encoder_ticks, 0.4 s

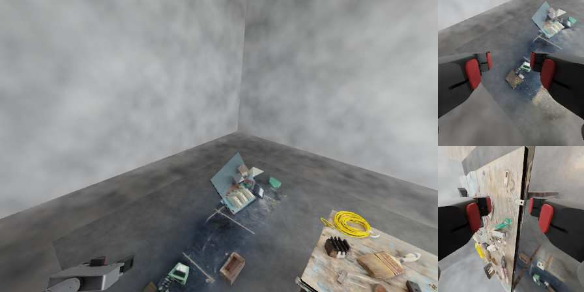R joints 40 -80 135 95 55 -23 -106, 151 -905 22, 52 -46 -73, -54 49 -69, 106. L joints -82 -95 102 -102 20 50 -19, 702 437 -8, 74 4 -67, 2 -100 -3, 106. Torso joints 542. Base. Camera 121 1 824, 92 -2 -40, 0 -100 3
2506,1134,3589,3128,2672,1784,837,106,1111,972,3214,887,2279,2613,1828,106,542,0,0,2048

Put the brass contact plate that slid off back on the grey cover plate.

2525,1124,3590,3120,2649,1784,839,106,1111,972,3214,887,2279,2613,1828,106,542,0,0,2048
